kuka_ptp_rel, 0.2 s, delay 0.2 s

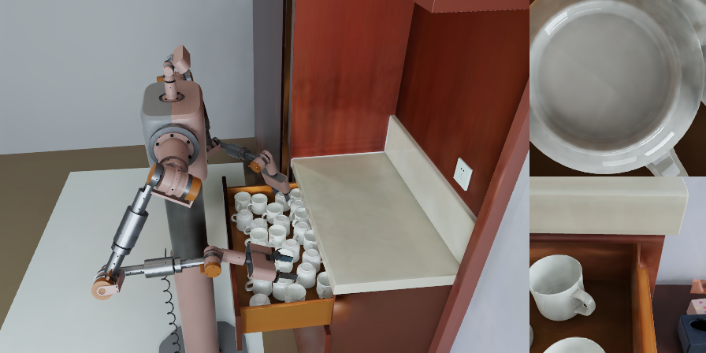R joints 60 -74 -79 -121 19 24 0, 367 -415 259, 93 0 -36, 0 -100 1, 78. L joints -100 -88 143 -94 11 98 -88, 450 243 81, 28 21 -94, 60 -80 1, 72. Camera 111 -1554 1440, 12 82 -56, 99 -14 0

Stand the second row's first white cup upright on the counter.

L: GRIP(40.0)
